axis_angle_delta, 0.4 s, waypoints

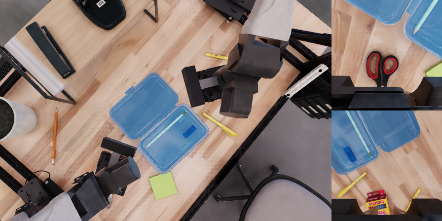R -167 -174 115, 13 15 -98, 82 -57 2, 30. L -108 257 38, 0 -7 -100, -94 -35 3, 49. Camera -113 19 723, 3 -5 -100, -76 -64 1

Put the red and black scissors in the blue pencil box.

right position: 1.8 -7.4 -1.4; rotation: 0.20 -0.06 -0.98 18.1; gripper: 3.0
left position: 0.5 0.2 -1.9; rotation: 0.90 -0.40 0.17 1.7; gripper: 4.9
